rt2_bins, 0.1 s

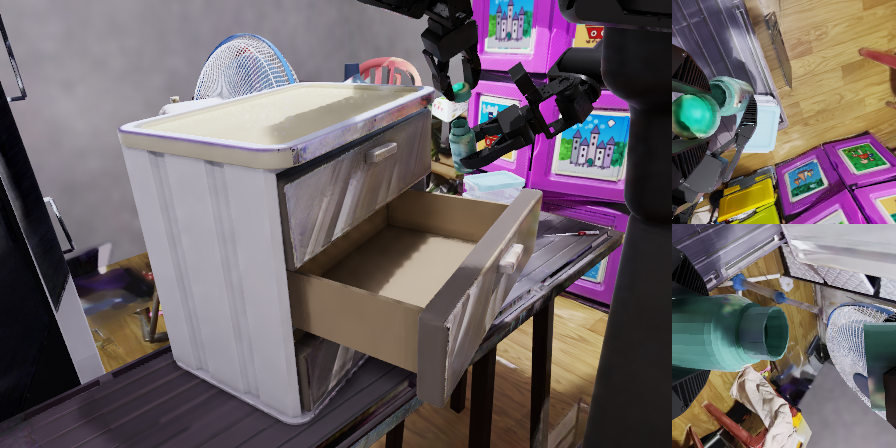R 425 -90 171, 71 51 -49, 70 -62 37, 53. L 408 -48 315, 14 -50 -85, -38 -82 42, 38. Camera -162 733 457, 72 -57 -40, -64 -77 -7

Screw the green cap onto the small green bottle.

0 128 127 129 126 129 129 149 128 128 127 130 127 128 182
